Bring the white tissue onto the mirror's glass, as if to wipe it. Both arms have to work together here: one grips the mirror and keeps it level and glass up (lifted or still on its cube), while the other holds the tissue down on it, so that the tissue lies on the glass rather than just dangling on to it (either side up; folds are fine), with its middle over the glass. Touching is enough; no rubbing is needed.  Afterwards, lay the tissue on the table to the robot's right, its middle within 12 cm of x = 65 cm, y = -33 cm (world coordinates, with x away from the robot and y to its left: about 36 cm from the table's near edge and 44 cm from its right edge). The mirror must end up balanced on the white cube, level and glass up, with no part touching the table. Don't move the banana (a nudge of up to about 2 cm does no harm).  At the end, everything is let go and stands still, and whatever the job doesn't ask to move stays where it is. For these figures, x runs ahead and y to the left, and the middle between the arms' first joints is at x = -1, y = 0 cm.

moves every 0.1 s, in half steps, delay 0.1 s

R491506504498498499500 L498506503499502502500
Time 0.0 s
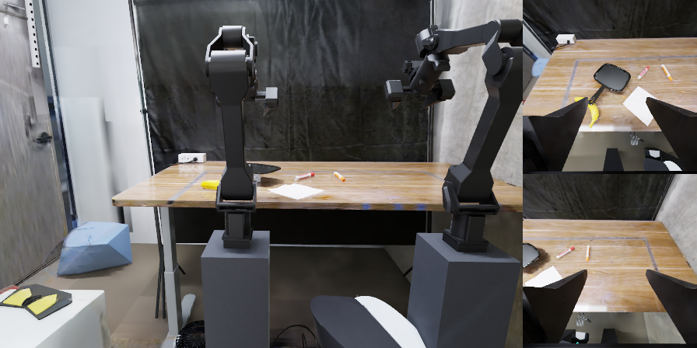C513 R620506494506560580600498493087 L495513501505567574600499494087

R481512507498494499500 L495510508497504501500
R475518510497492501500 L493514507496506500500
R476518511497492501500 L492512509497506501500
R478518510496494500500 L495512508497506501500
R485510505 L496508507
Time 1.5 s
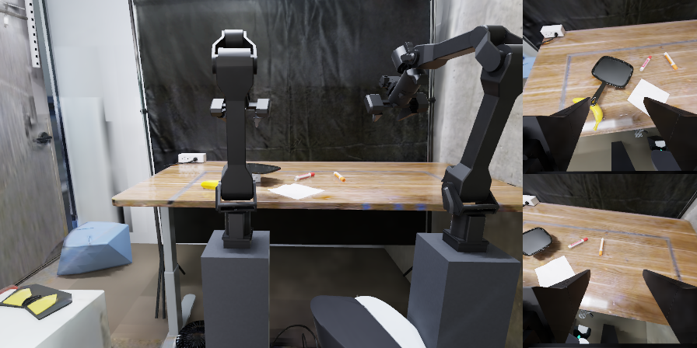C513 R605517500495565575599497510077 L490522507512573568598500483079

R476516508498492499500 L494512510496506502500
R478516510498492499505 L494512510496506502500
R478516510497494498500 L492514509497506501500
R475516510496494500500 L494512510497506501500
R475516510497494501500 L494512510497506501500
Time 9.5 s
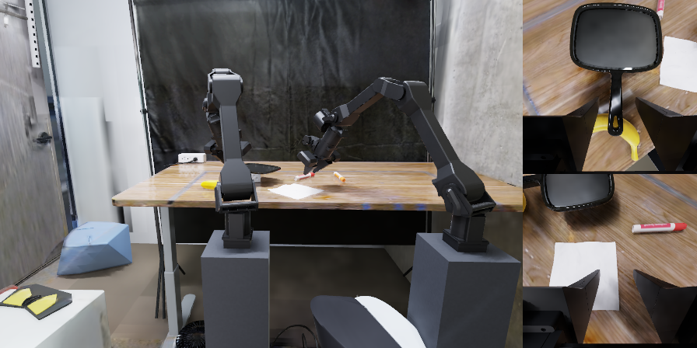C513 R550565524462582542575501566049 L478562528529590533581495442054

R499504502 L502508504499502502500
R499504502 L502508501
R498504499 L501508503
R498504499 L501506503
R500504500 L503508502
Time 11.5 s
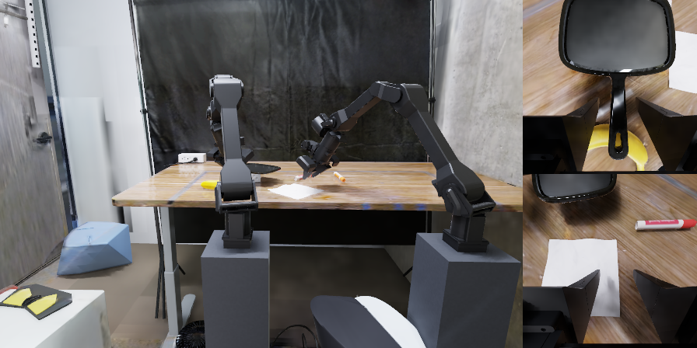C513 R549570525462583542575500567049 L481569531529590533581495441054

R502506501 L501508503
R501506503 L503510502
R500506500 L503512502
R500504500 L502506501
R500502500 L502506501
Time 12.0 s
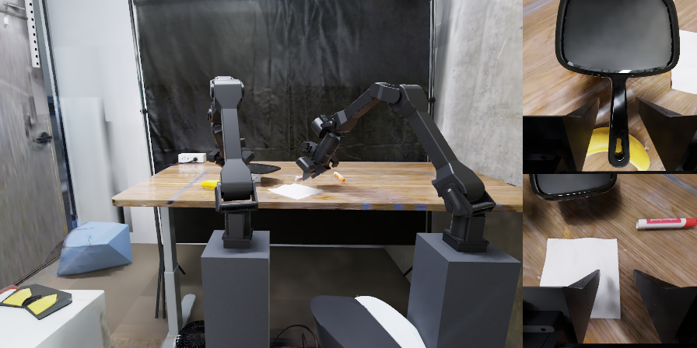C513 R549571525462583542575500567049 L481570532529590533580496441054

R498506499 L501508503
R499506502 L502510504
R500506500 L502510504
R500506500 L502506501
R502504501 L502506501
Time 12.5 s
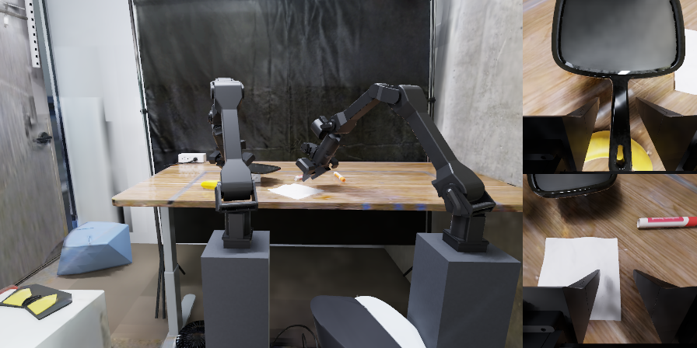C513 R549572525462583542575500567049 L482572532529590533581496441054

R502506501 L501508503
R500506500 L502508504
R500506500 L502508504
R500506500498498499500 L502508501
R502504501 L502506501
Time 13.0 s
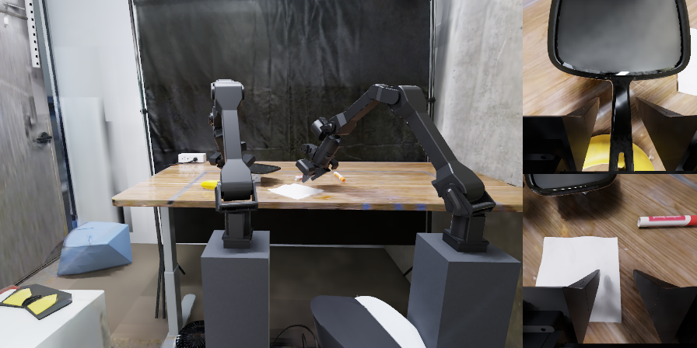C513 R549573525462583542575500567049 L482574533529590532581495441054

R499504502 L502508501
R500508500 L502510504
R502506501 L502510504
L502508501
R500504500 L502506501
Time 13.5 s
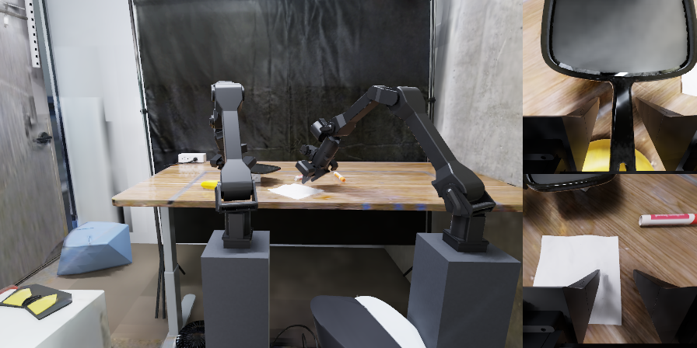C513 R548574525462583541574500567049 L483576534529590532581495441054

R500506500 L502508501
R500506500 L502508504
R499506497 L502510504
R499506497 L503508502
R500504500 L502508501
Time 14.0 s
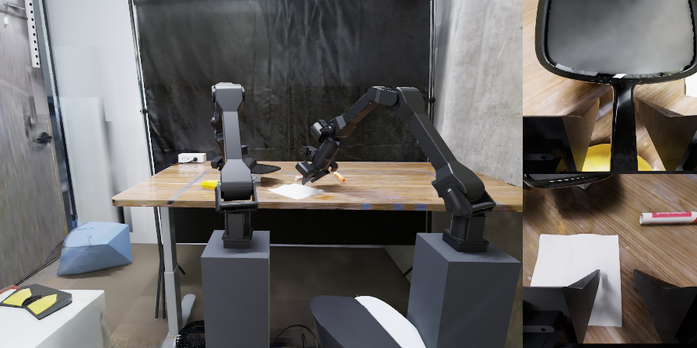C513 R549575525462583541574500567049 L483577535529590533581496441054

R500504500 L502508501
R500504500 L502508501
R500508500 L502506501
R500508500 L499502502
R500510500
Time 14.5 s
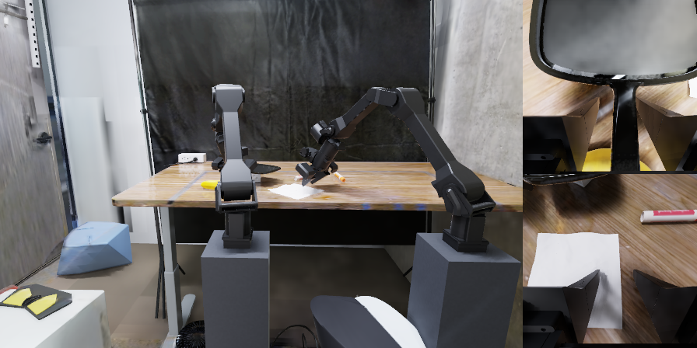C513 R548576525462583541574500567049 L484578535529590533581496441054

R500508500
R502506501
R500506500
R501510498
R501510498
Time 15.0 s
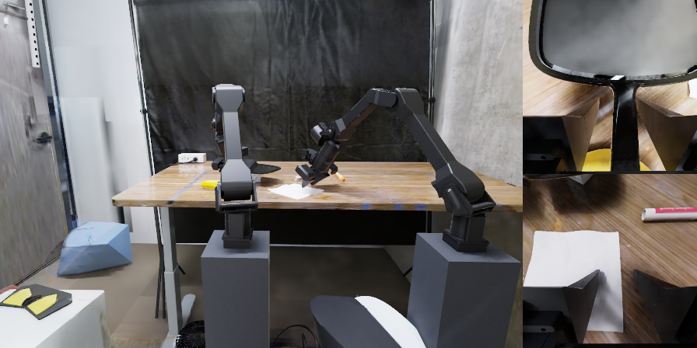C513 R548577526462582542574500567049 L484578535529590532581496441054

R501510498
R500500500
R500500500 L500500500
hold
hold
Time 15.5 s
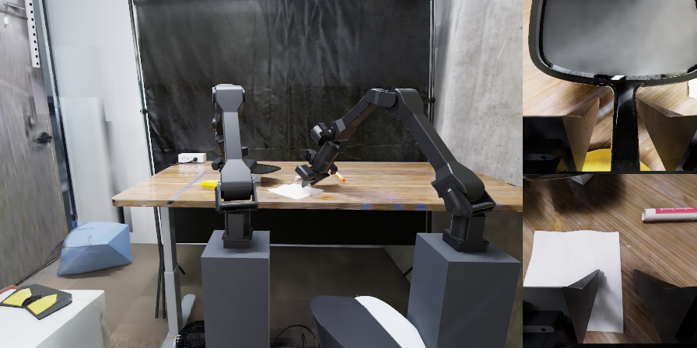C513 R548578526462583542574500567049 L483579535529590532581496441054

R501504498500500500460 L498500499500500500460
R501504498500500500460 L500500500500500500460
R501502498500500500465 L500500500500500500460
R501504498500500500486 L500500500500500500482
R501504498500500500494 L500500500500500500490
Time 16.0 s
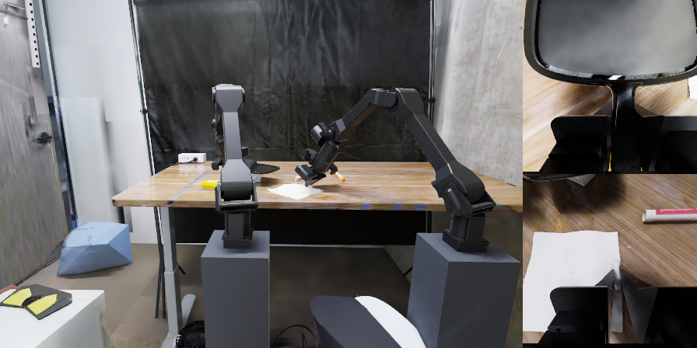C513 R548577526461582542574500567007 L483579535529590532581495441011

R501502498500500500494 L500500500500500500490
R500502500500500500494 L500500500500500500490
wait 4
R500472500499502502494 L503462499504500498490
R501446498498504503494 L507424497508500495490
R501444503499508506494 L513438491507500497490
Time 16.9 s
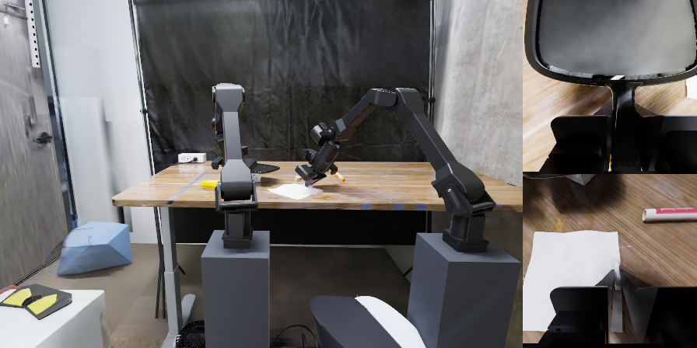C513 R549575524462584540575502566007 L484573534529590533581495441011

R496454507502508508494 L521470489
R497466505500508507494 L524492484501498498490
R498470503497508508494 L525492483
R498466503499508509494 L524486484503496499490
R498466503500508507494 L525488487
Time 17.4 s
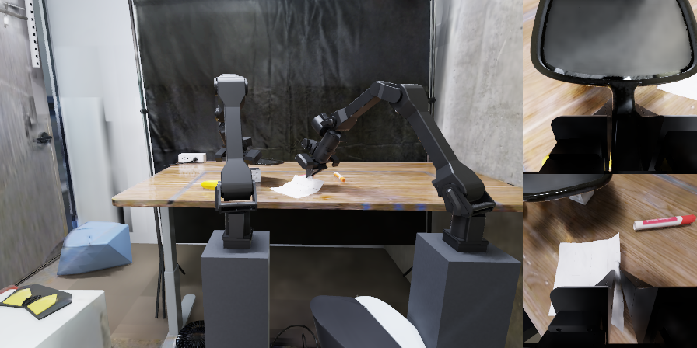C513 R548568525461582542579506561007 L489569531530589535581495442011

R498466503500508507494 L525488487
R498470503500506507494 L519490488
R499472502500508507494 L520494487501498498490
R499472502500508507494 L523496486
R499468502500508507494 L524496484502496501490
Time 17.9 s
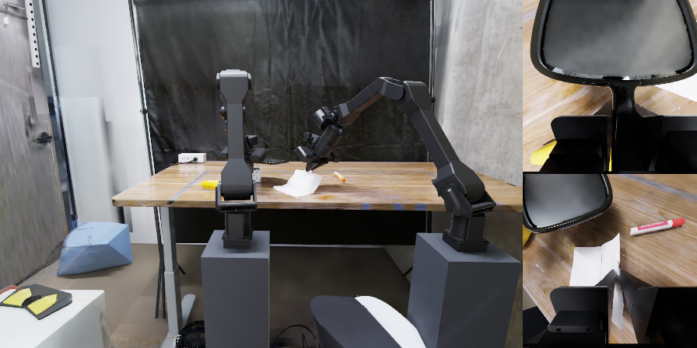C513 R548562525460581543582511556007 L494567527530589536582495443011

R501470503499508506494 L525496483
R499468502499508506494 L523496486
R499466502499508509494 L524496484501498498490
R498466503499506509494 L526496485
R501466503500506507494 L527496484501496498490
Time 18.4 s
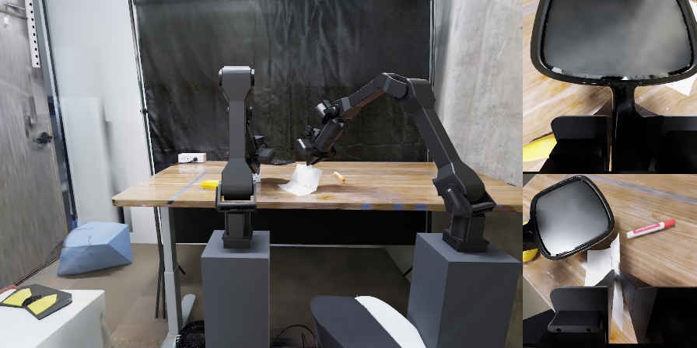C513 R548557525459580544585517549007 L500567523528589536583496445011

R499478502502504504494 L514496492
R499478502501506506494 L515498491
R499476502499506506494 L519496488
R501468503500508507494 L524496484502498501490
R500466500500508507494 L526496485
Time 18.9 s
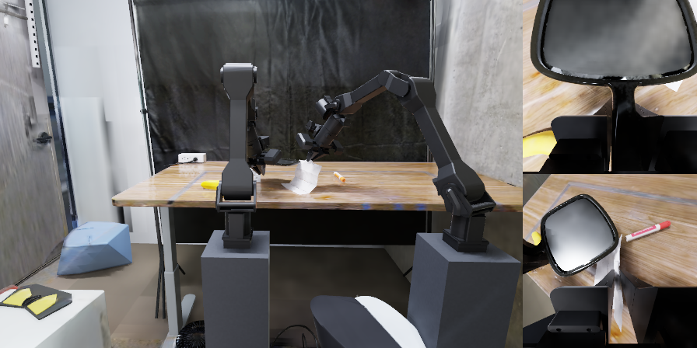C513 R548553525458579545587521544007 L505567519528589537584496446011

R500468500500508507494 L526496485503496499490
R501468503500508507494 L524496484
R499468502500506507494 L526496485
R502468501500508507494 L526496485500498500490
R499476502501504506494 L514496492
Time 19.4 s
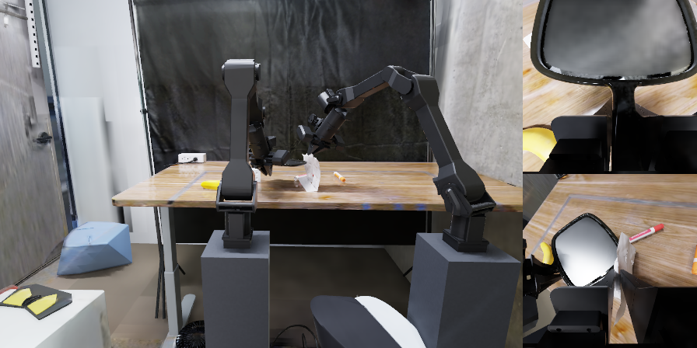C513 R549547525457577547589526538007 L511567515526589538585497448011

R500478500499504506494 L515498491
R500472500499506506494 L519496488503498499490
R502470501500508507494 L524496484
R502468501500508507494 L526496485503496499490
R500470500500508507494 L526496485
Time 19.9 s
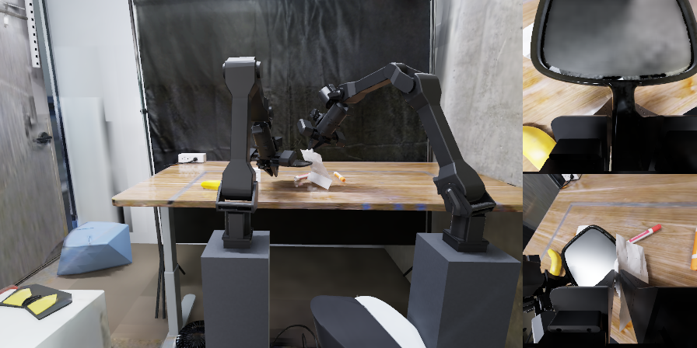C513 R549542525456576548589531533007 L516567512526589539586497449011

R502468501500508507494 L526496485
R502468501500508507494 L524496484500498500490
R503470499500508507494 L524496484
R500478500501504506494 L514496492
R502478501500504504494 L514496492503498499490
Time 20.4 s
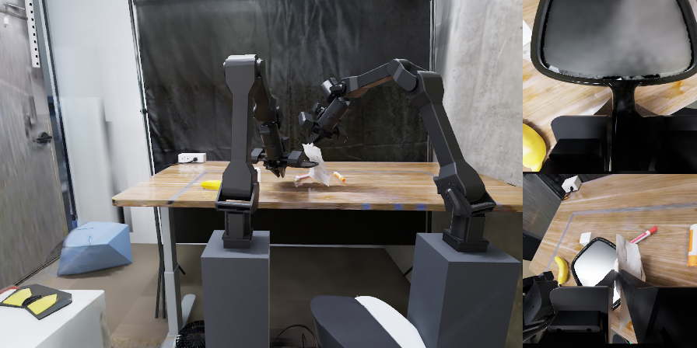C513 R549537525456575550590536526007 L522567507524589539587498451011

R503476499499506506494 L519496488
R503468499500508507494 L527496484503498499490
R501470498500508507494 L526498485
R502470501500506507494 L524498484500496500490
R502468501500508507494 L526496485
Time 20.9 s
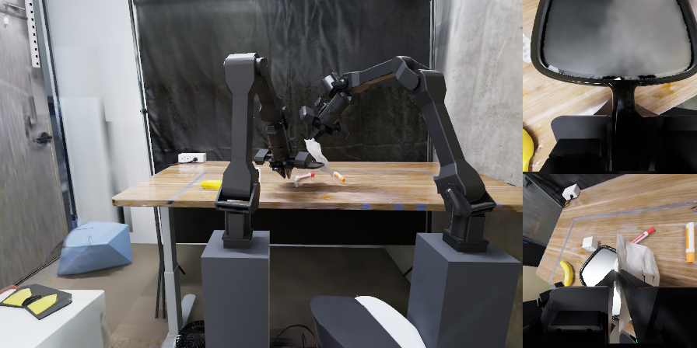C513 R550533524456574551589540521007 L526567504524588540588498452011

R503468499500508507494 L526496485501496498490
R501468498500508507494 L525496487
R502478501500504504494 L514496492
R503478499500504504494 L516496493
R504474498500506507494 L520496491502498501490
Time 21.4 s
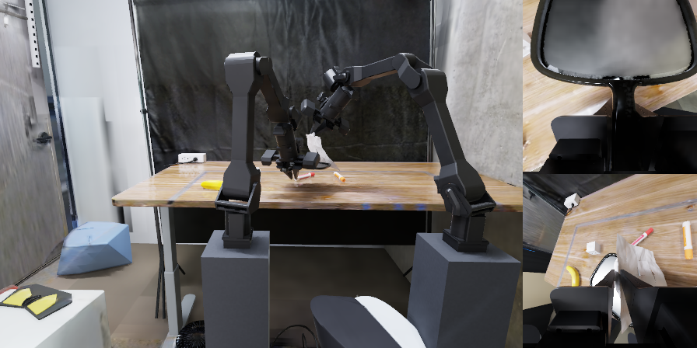C513 R550528524455573552589544515007 L531566501523589540589498454011

R506470499500508507494 L526496488
R502468497500508507494 L529496488503496499490
R503468499500508507494 L527496486
R503470499500508507494 L526498488
R504470498500508507494 L526496488501498498490
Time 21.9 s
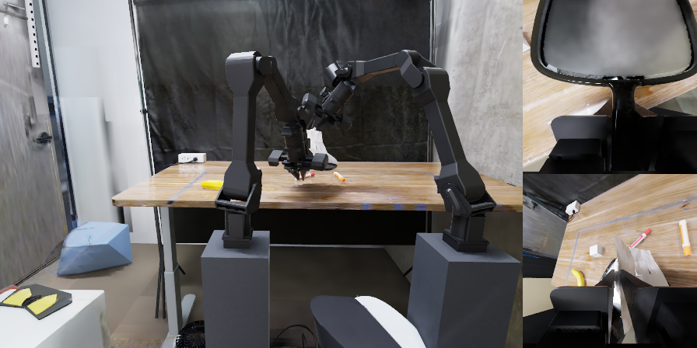C513 R551523524455572553587549508007 L538566497521588542590499456011

R506470499500508507494 L526496488
R504470498500506507494 L527496486
R503474499499504506494 L529496488500498500490
R503476499500504504494 L528496489501496498490
R503476499501506506494 L528496489
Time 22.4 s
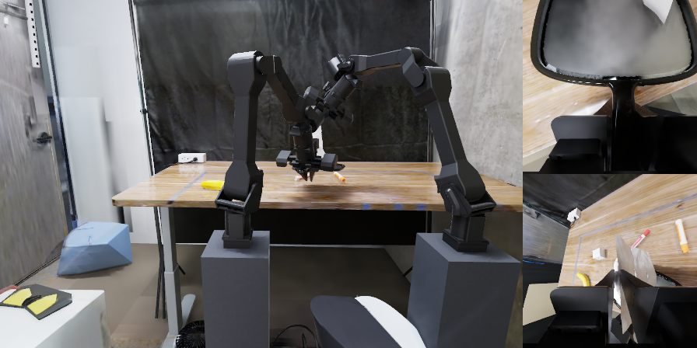C513 R552518523455571554585552502007 L544566494521588542590499457011

R502478497501506506494 L526498488502496501490
R504476498501504506494 L526496488
R503476499501504506494 L528498489
R503476499500506504494 L526498488501498498490
R501482498 L527500486
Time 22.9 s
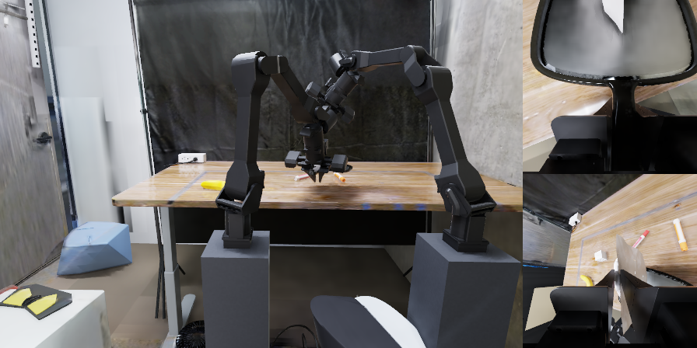C513 R553514523455570556583556497007 L551566490519588543591500459011

R503488499 L526500488501496498490
R500492500 L528500489
R500492500 L528500489
R498492499 L528502489500498500490
R500492500 L528500489
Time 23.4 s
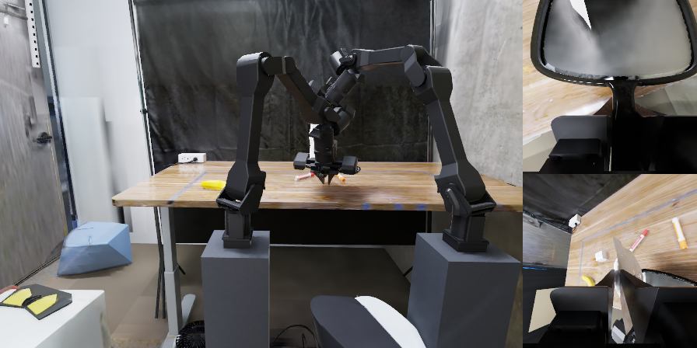C513 R553514523455570556583556496007 L557567487518588544592500461011

R500494500 L525500490501496498490
R500494500 L524500489
L519500493
L515500495
L515500495503498499490
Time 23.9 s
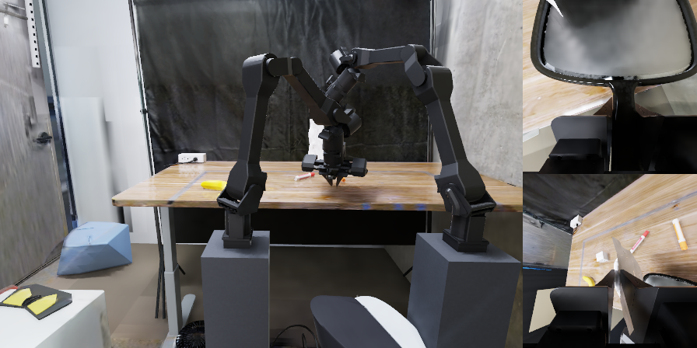C513 R553513523455569556583556497007 L562568484518588544593500462011

L518500495
L516500493
L515498495
L512498496500498500490
L511500497
